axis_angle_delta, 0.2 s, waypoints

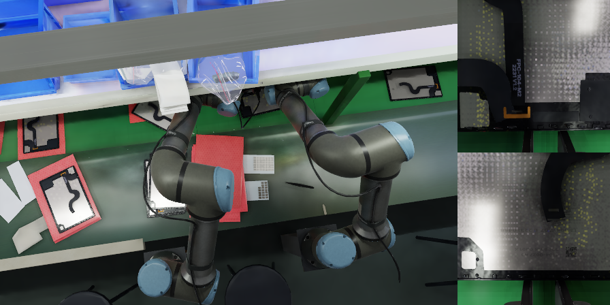R 676 -322 18, -2 0 -100, 99 10 -2, 21. L 651 -63 19, -3 -3 -100, -99 -10 3, 23. Camera 114 41 1422, 22 -3 -97, -14 -99 0

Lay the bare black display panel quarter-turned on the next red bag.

right position: 0.3 2.5 0.7; rotation: 0.80 -0.28 0.53 2.4; gripper: 2.2
left position: -0.2 1.9 0.8; rotation: -0.93 -0.31 0.19 4.4; gripper: 2.3
